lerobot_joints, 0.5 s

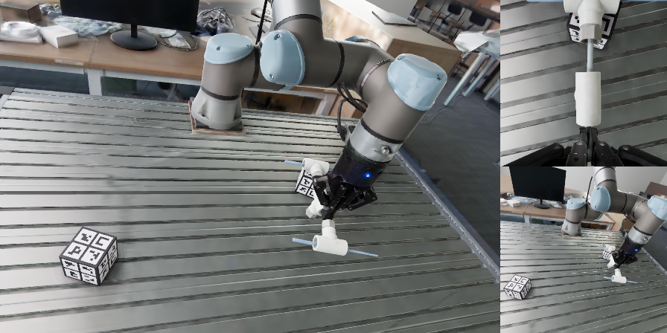R joints 94 -83 123 -129 -90 18, 437 160 87, 0 0 -100, 25 97 0, 5. Camera 774 -192 519, -70 32 -64, 22 95 23
{"j1.pos": 93.7, "j2.pos": -83.4, "j3.pos": 123.3, "j4.pos": -129.4, "j5.pos": -90.5, "j6.pos": 18.4, "grip.pos": 6}

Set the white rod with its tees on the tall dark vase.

{"j1.pos": 94.0, "j2.pos": -84.3, "j3.pos": 124.1, "j4.pos": -129.3, "j5.pos": -90.5, "j6.pos": 18.7, "grip.pos": 0}
